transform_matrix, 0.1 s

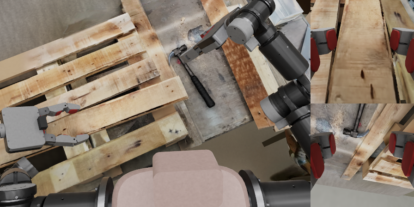R 575 -125 232, 26 27 -93, -70 71 2, 106. L 305 323 185, 21 -77 -60, -96 -28 2, 94. Camera 34 49 1213, 31 -1 -95, -5 -100 -1
right matrix: -0.665 -0.702 0.255 0.575 -0.647 0.712 0.272 -0.125 -0.373 0.016 -0.928 0.232; gripper: 0.106
left matrix: 0.186 -0.960 0.209 0.305 -0.576 -0.279 -0.768 0.323 0.796 0.023 -0.605 0.185; gripper: 0.094

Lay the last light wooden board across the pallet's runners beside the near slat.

left matrix: 0.209 -0.941 0.266 0.287 -0.597 -0.338 -0.728 0.362 0.775 -0.006 -0.633 0.170; gripper: 0.045
